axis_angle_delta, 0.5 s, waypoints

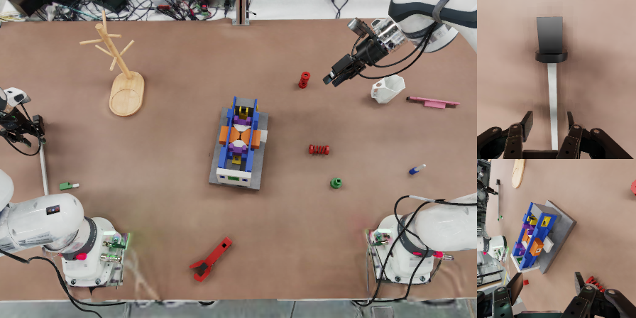R 449 -273 273, -26 64 -72, 36 -63 -69, 70. L 356 805 34, -26 -6 -97, 29 -96 -2, 48. Camera -86 22 1039, 34 0 -94, -1 -100 0

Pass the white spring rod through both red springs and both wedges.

right position: 0.0 0.0 0.0; gripper: 7.0
left position: 0.3 -0.3 -1.4; rotation: -0.42 -0.86 0.31 2.6; gripper: 3.7
